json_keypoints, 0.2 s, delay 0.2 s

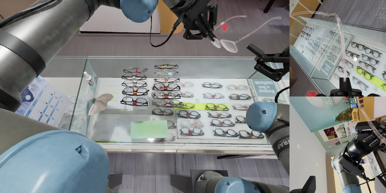R 355 -256 516, 74 66 7, -14 25 -96, 88. L 480 -217 376, -20 -74 -64, -50 64 -58, 3. Camera 70 -3 743, 45 2 -90, 2 -100 -1
{"right": {"points": [265.9, -336.1, 507.5, 362.6, -270.0, 567.1, 347.8, -242.8, 464.1]}, "left": {"points": [503.7, -128.0, 452.8, 473.9, -209.8, 369.5, 485.3, -224.3, 382.8]}}

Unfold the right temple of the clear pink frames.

{"right": {"points": [264.0, -340.2, 508.3, 360.9, -274.2, 568.0, 346.0, -246.9, 465.0]}, "left": {"points": [485.2, -146.4, 470.1, 472.8, -215.4, 372.2, 486.8, -227.3, 380.9]}}
